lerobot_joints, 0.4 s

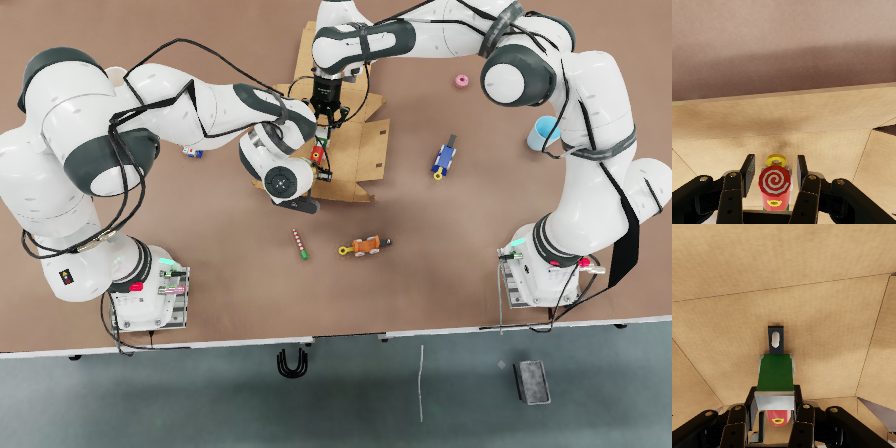R joints 29 51 23 -81 13 115 58, 367 36 62, -51 16 -85, -30 -95 0, 38. L joints -69 22 7 -136 89 162 50, 271 69 35, 49 -15 -86, 32 95 2, 45. Camera -255 16 1139, 31 0 -95, -6 -100 -1
{"right_j1.pos": 29.1, "right_j2.pos": 51.0, "right_j3.pos": 23.4, "right_j4.pos": -81.3, "right_j5.pos": 12.5, "right_j6.pos": 114.9, "right_j7.pos": 58.0, "right_grip.pos": 42, "left_j1.pos": -69.4, "left_j2.pos": 21.7, "left_j3.pos": 7.2, "left_j4.pos": -135.7, "left_j5.pos": 88.9, "left_j6.pos": 161.6, "left_j7.pos": 50.2, "left_grip.pos": 51}

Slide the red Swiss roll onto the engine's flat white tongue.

{"right_j1.pos": 29.1, "right_j2.pos": 51.0, "right_j3.pos": 23.4, "right_j4.pos": -81.3, "right_j5.pos": 12.5, "right_j6.pos": 114.9, "right_j7.pos": 58.0, "right_grip.pos": 0, "left_j1.pos": -76.9, "left_j2.pos": 20.2, "left_j3.pos": 7.0, "left_j4.pos": -139.2, "left_j5.pos": 103.7, "left_j6.pos": 149.3, "left_j7.pos": 29.1, "left_grip.pos": 50}
